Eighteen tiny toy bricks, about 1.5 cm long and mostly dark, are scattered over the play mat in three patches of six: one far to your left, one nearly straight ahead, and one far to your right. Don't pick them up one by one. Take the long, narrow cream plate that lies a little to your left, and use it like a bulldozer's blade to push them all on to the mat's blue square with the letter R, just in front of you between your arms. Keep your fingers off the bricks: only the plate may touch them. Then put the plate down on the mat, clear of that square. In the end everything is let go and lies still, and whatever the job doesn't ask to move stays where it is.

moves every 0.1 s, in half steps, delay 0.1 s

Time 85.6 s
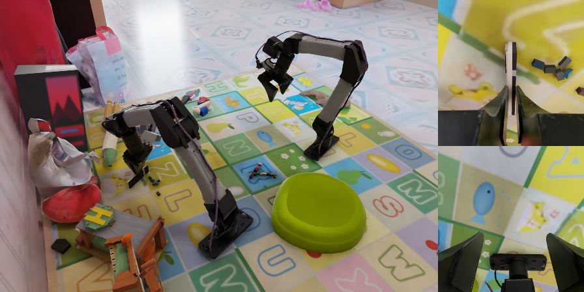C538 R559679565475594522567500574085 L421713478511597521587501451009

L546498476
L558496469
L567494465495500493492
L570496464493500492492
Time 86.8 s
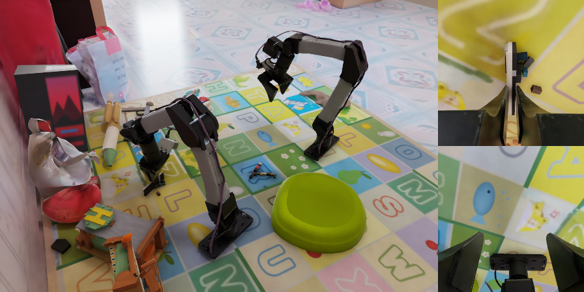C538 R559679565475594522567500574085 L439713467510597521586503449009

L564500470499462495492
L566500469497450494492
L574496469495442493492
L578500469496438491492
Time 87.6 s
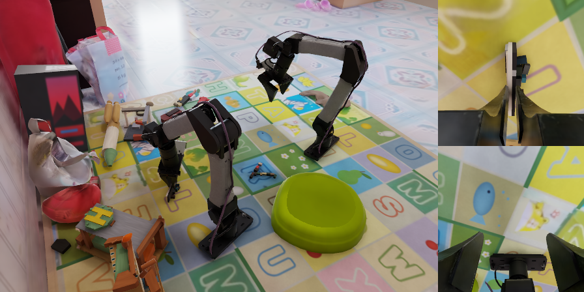C538 R559679565475594522567500574085 L458713462502597524599501489009

L579498491498442499492
L576502496499446502492
L574504499499450502492
L575506502498454499492
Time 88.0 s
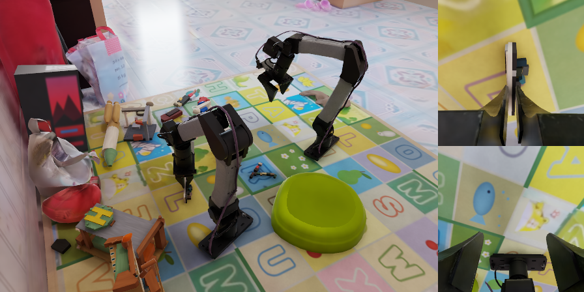C538 R559679565475594522567500574085 L470713462496597524600501510009

L579510504499456497492
L583506504499460497492
L588510505499462495492
L588504505500464493492
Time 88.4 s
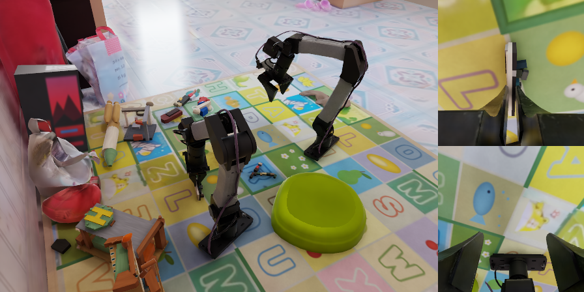C538 R559679565475594522567500574085 L480713466491597523597504522009

L582506506500464493492
L586504508500466493492
L585506510500468493492
L581510512499470495492
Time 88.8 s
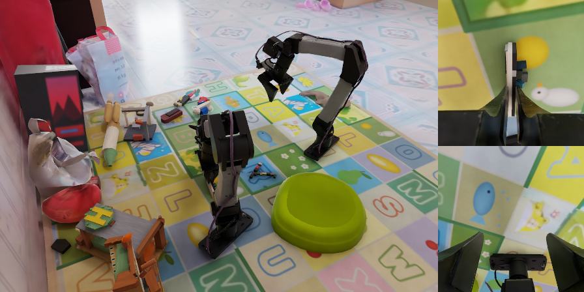C538 R559679565475594522567500574085 L492714469490597523595502531009

L574506516499470495492
L578504520499472495492
L585498522499474490492
L597498529499474490492
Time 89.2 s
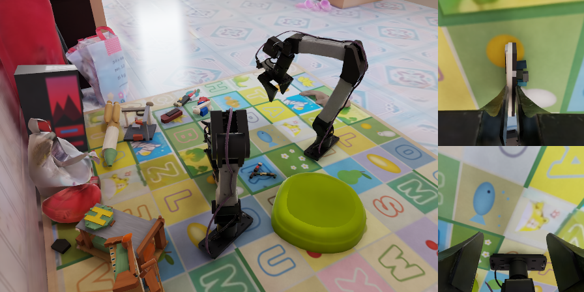C538 R559679565475594522567500574085 L500714472487597521594505535009

L604492533502472489492
L616488542501472494492
L584492535504470493492
L558494532505470496492
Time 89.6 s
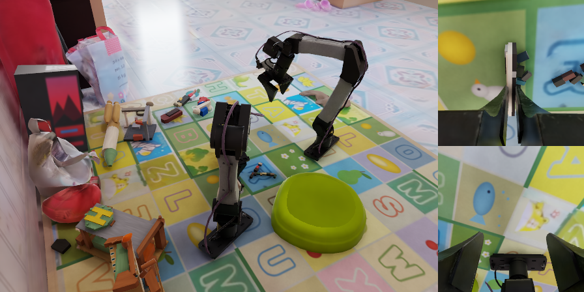C538 R559679565475594522567500574085 L515714477489597520591502541009

L536498521504478498492
L536496521504484500492
L535494520504486498492
L536490521505488499492
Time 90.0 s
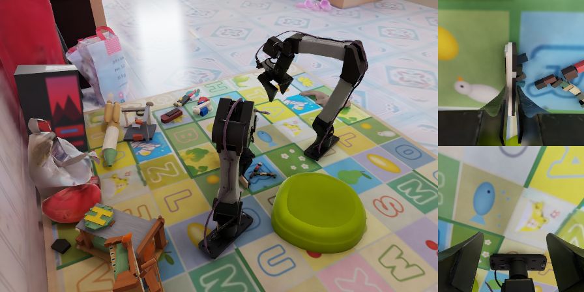C538 R559679565475594522567500574085 L519714479487598518589503546009

L536488521505488499492
L532492521506490497492
L529494522506490497492
L526494520505492499492
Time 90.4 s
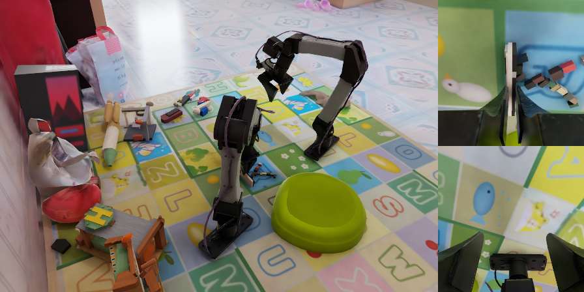C538 R559679565475594522567500574085 L522714481487598517587503548009

L526494520505492499492
L527494518505492499492
L527490518506492497492
L523490516506494497492
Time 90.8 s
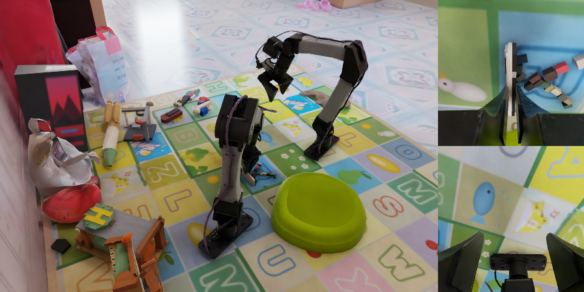C538 R559679565475594522567500574085 L524714482486598517587504549009

L519490516506494497492
L515490514506494497492
L514490513506496497492
L514490513506496497492
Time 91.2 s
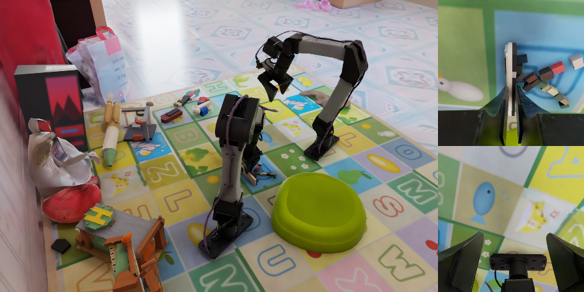C538 R559679565475594522567500574085 L525714482486598517587504550009

L514490513506496497492
L500500500500500500492
L500500500
hold
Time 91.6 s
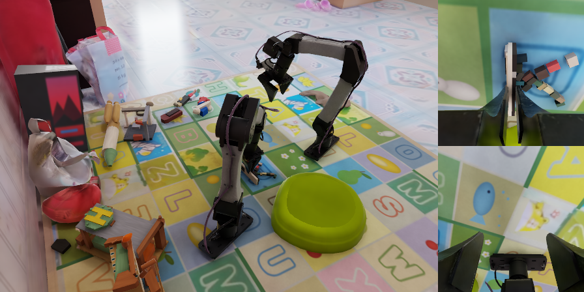C538 R559679565475594522567500574085 L526714482487598517586502551009

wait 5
L496490500
L492480498
L481464493500500504492
L467450485498500508492
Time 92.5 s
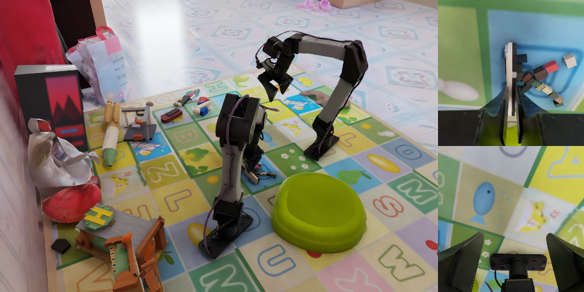C538 R559679565475594522567500574085 L526713483488598518586502551009

L449448477492504518492
L427452474486506529492
L412462472480508542492
L404472467476508549492
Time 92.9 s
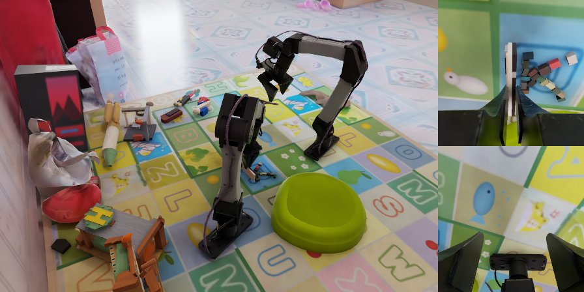C538 R559679565475594522567500574085 L521707483481597516587509549009

L397482463471510555492
L391488460467510557492
L390486462466510559492
L392480463468510558492
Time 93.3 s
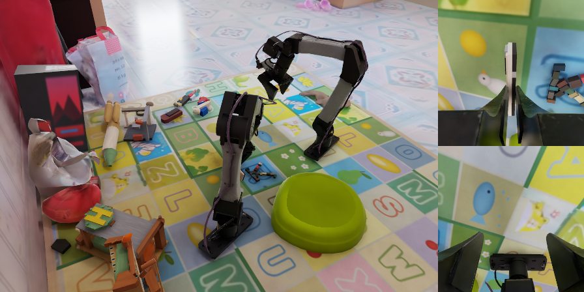C538 R559679565475594522567500574085 L510707481461592506584532544009

L416478470476508546492
L420482470478508542492
L426484473477508540492
L430486473478508538492
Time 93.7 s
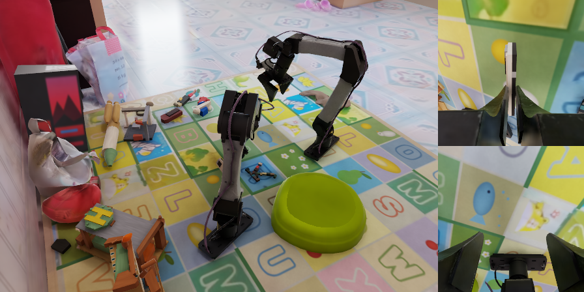C538 R559679565475594522567500574085 L502706480446584502578549539009

L442494473479506532492
L452498475483506525492
L460504474483504520492
L462508473484504519492
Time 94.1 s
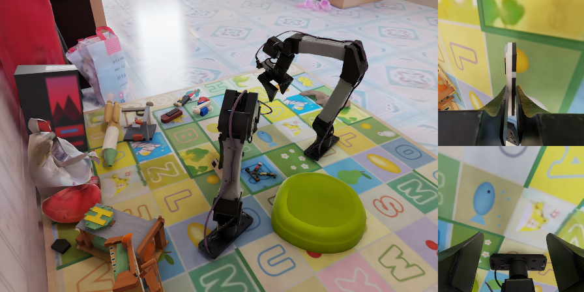C538 R559679565475594522567500574085 L498707480440580500574556537009

L465510473485502517492
L468512472486502515492
L470512476487502514492
L472512477490502513492
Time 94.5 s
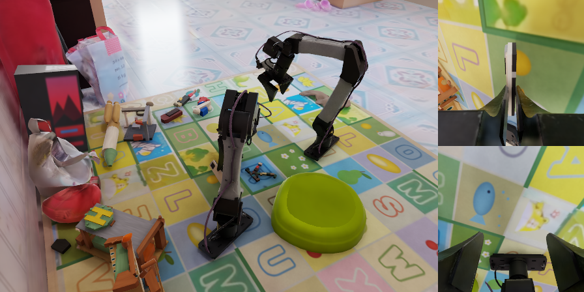C538 R559679565475594522567500574085 L497709479438579498573558535009

L474508478490502513492
L474504478490502513492
L474500478490502513492
L474500478488502512492
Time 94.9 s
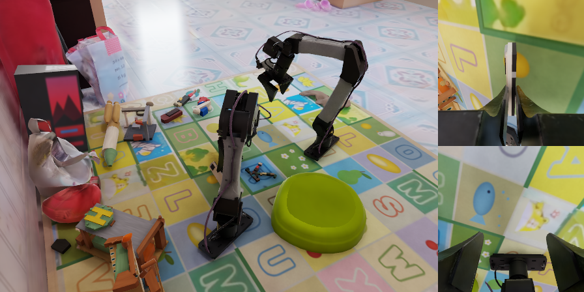C538 R559679565475594522567500574085 L497710479438578498573558535009

L472498477488502512492
L473498475488502512492
L478498478489502510492
L486496485493502508492
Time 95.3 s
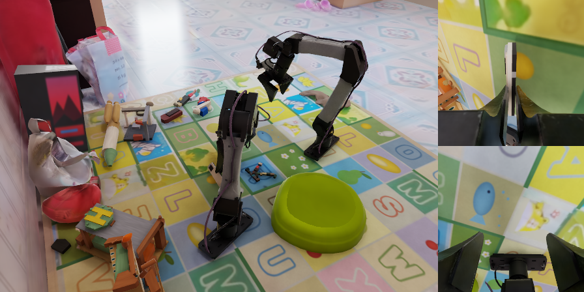C538 R559679565475594522567500574085 L495711477436576496571562534009

L492496491495502504492
L495496493
L497498494
L499498495
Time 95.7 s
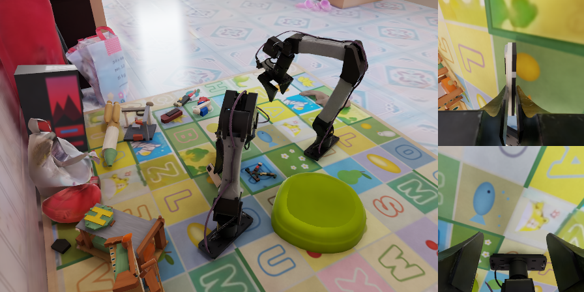C538 R559679565475594522567500574085 L494710477434575496570563532009

L499498495
L500498496
L500498496
hold
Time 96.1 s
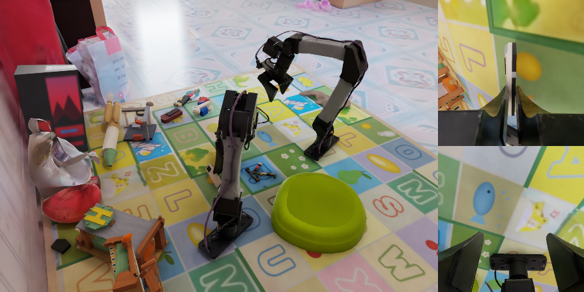C538 R559679565475594522567500574085 L493710476434575495570564532009

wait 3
L502506501
L502512501
L502512501
L503518506
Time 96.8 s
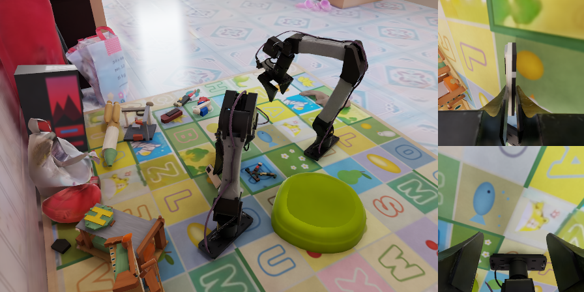C538 R559679565475594522567500574085 L493711475434575494570565530009

L504522509
L503522511
L505524512
L505524515505500499492
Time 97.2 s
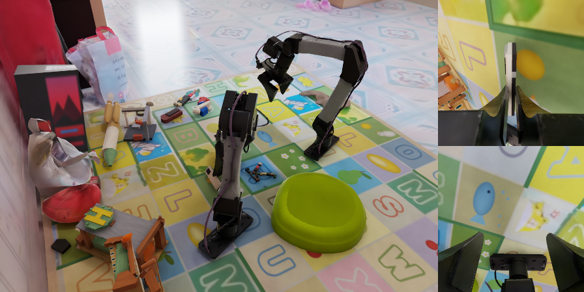C538 R559679565475594522567500574085 L493712474433574493570565530009

L505526515505500499492
L505526515505500499492
L505526515507500500492
L505526515508500498492
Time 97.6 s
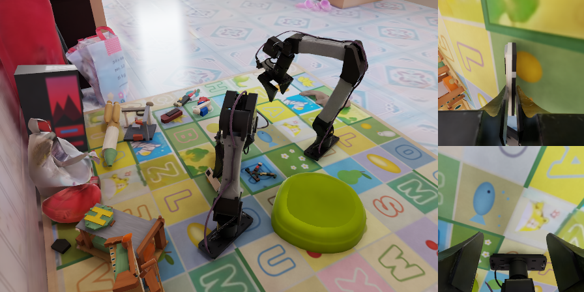C538 R559679565475594522567500574085 L493714474433574493570566529009

L504526516508500498492
L504526516508500498492
L506524517506500497492
L500500500500500500492
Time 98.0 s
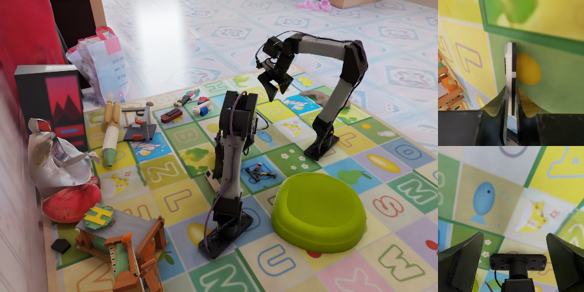C538 R559679565475594522567500574085 L492715474433574493569566529009

hold
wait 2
L500500500500500500518
L500500500500500500518
L500500500500500500515
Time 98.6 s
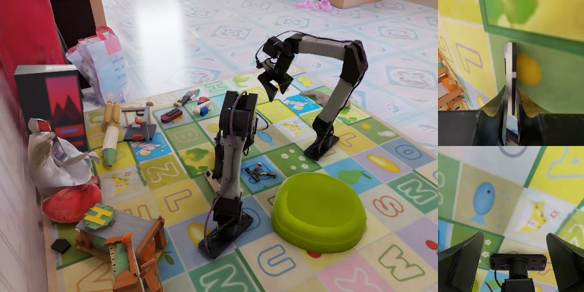C538 R559679565475594522567500574085 L492715474433574493569566529025

hold
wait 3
L505500503
L510498506
L520486509500500500505
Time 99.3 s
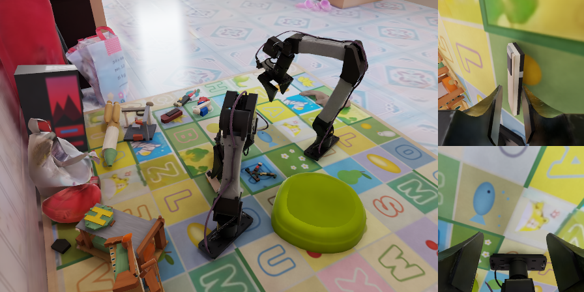C538 R559679565475594522567500574085 L492715474432573493569566529026

L529478517501500498505
L534448525503500499525
L535424523504498498522
L529400514503496499539
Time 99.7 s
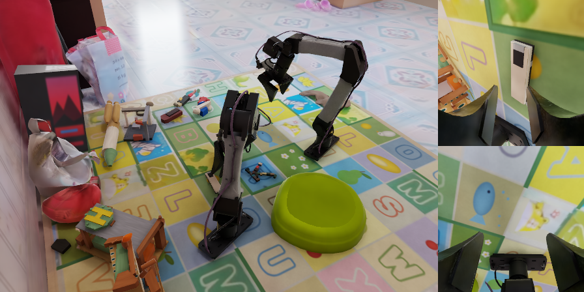C538 R559679565475594522567500574085 L495708477432573494569567528052

L521384508501496498526
L518394501502496497525
L516410496504498498510
L514442492502498497507
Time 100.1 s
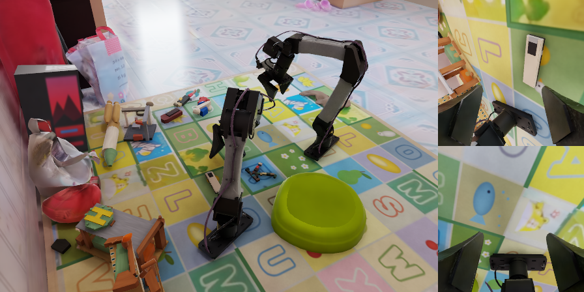C538 R559679565475594522567500574085 L496694479432573493568567528086

L514466492
L513480498506496497500
L515484502509496496500
L515486506510496494500
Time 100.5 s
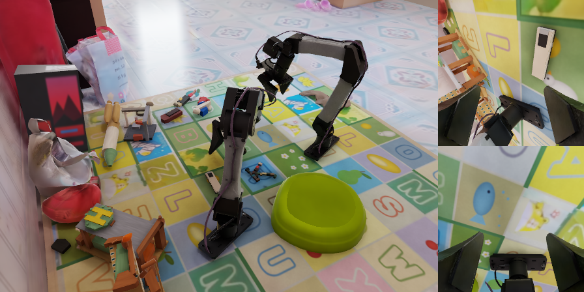C538 R559679565475594522567500574085 L496692477431571490568569525087

L517486507510498494500
L514488508510498494500
L511492504507498495500
L506496501505498496500
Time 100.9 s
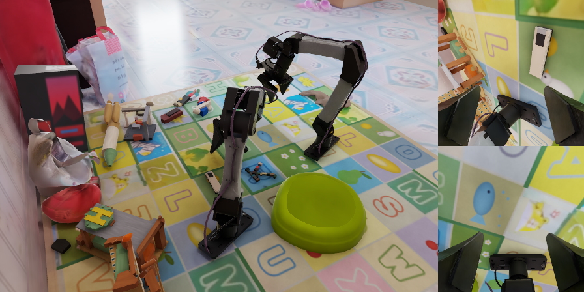C538 R559679565475594522567500574085 L498690478432573492569567529087

hold
hold
hold
hold
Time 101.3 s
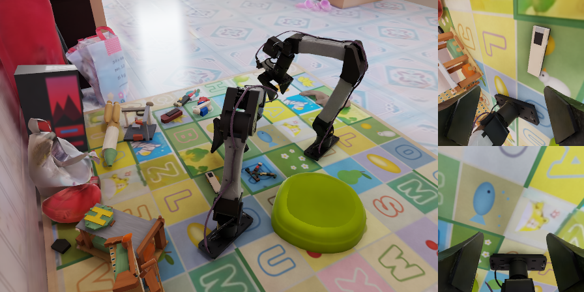C538 R559679565475594522567500574085 L498690478433574492569566530087

hold
hold
hold
hold
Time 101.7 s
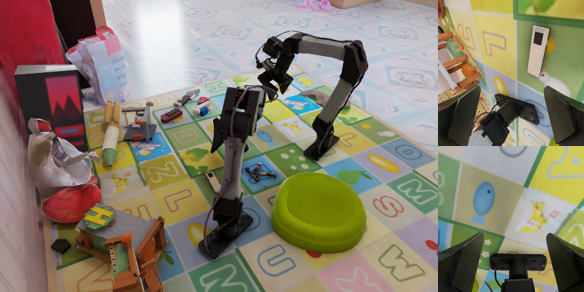C538 R559679565475594522567500574085 L498690478433574492569566530087

hold
hold
hold
hold
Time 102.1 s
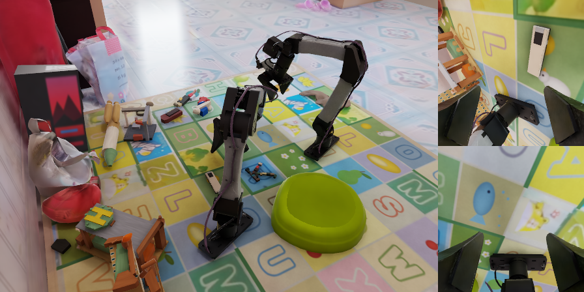C538 R559679565475594522567500574085 L498690478433574492569566530087

hold
hold
hold
hold
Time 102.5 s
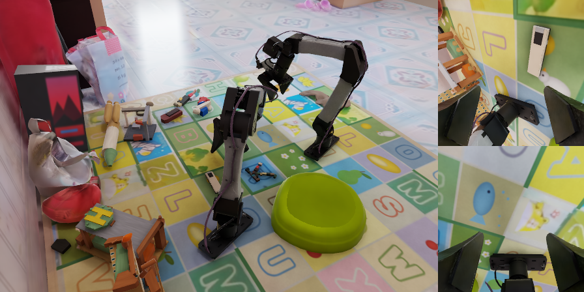C538 R559679565475594522567500574085 L498690478433574492569566530087

done
